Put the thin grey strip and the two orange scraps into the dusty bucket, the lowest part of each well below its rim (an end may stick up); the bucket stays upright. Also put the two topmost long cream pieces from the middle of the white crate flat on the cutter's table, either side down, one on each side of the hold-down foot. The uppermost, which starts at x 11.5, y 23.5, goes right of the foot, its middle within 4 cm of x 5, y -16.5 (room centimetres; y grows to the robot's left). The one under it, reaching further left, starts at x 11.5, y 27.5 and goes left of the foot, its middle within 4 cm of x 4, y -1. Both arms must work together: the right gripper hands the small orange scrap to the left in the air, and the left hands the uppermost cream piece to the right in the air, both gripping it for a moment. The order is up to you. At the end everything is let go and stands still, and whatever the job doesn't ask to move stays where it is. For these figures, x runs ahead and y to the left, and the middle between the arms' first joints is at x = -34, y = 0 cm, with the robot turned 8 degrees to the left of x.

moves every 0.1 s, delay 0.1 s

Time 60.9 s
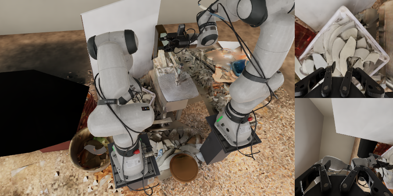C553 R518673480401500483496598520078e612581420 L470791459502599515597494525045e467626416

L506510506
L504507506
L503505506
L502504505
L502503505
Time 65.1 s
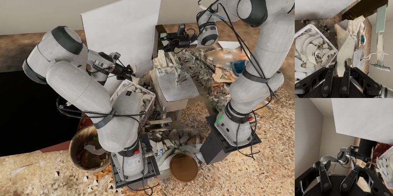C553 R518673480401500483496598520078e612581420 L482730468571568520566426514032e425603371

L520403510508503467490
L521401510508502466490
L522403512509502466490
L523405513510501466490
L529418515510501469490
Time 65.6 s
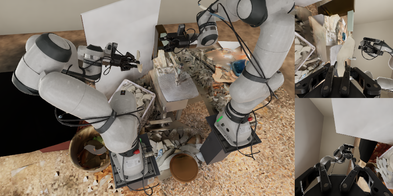C553 R518673480401500483496598520078e612581420 L492699466591537517536407510032e420603360

L534429517509500471490
L538445518509500475490
L540457519508499478490
L532469517507499483490
L522476518506497487490
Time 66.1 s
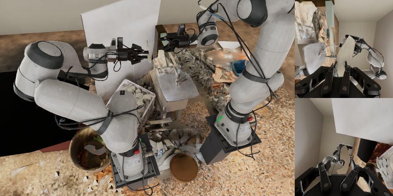C553 R518673480401500483496598520078e612581420 L507681467599510514509401505032e414610360

L508481518506496491490
L499484518506495494490
L494486517505495496490e501500502
L493487517505495497490e502497502
L492487516505495497490
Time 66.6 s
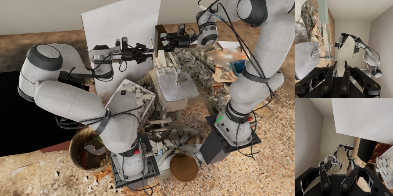C553 R518673480401500483497598520078e612581420 L513679467599502513502400504032e412615362

L492488516505496498490
L493490513504497498490
L495493510503498499490
L497496505
L500498502
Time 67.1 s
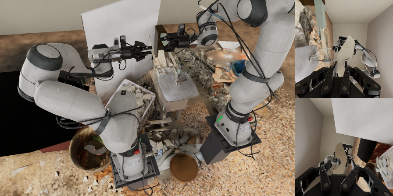C553 R518673480401500483497598520078e612581420 L511676471598499517499400500032e412615362

hold
L501500498
L500500498
L500501498
L499501498
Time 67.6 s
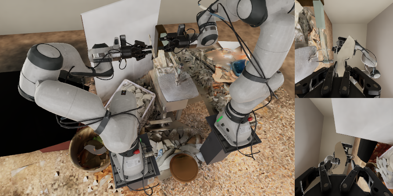C553 R518673480401500483497598520078e612581420 L511676472598499517499400499032e412615363

L499501498
L499501499
L499502499
L499502499
hold
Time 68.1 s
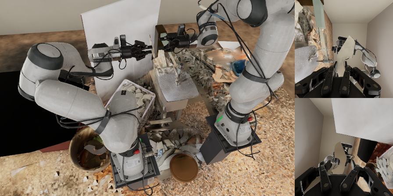C553 R518673480401500483497598520078e612581420 L511676471599499517499400499032e412615363

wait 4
R498500500
R496500500
R489499499501501500500
R483499498
R477498499502502500500
R473497500502503501500
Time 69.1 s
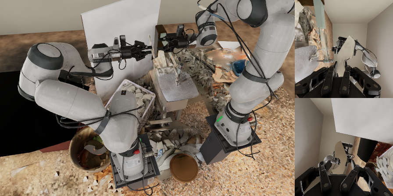C553 R516673479402501482497598520078e611581419 L511676471599499517499400499032e412615363

R473497502503503501500
R474498503503504501500
R480498504503504501500
R484499505502504501500
R490499506502503501500
